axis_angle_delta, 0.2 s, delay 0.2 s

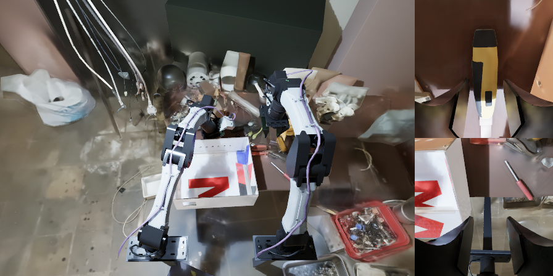R 395 -206 233, 12 1 -99, 5 -100 0, 44. L 503 24 22, 4 -43 -90, -99 -13 2, 44. Camera -122 41 1030, 53 0 -85, -1 -100 -1

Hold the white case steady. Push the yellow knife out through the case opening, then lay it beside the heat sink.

right position: 0.0 0.0 0.0; rotation: -0.06 1.00 -0.01 0.1; gripper: 4.5
left position: 0.2 0.0 7.5; rotation: 0.19 -0.98 0.00 3.8; gripper: 4.5
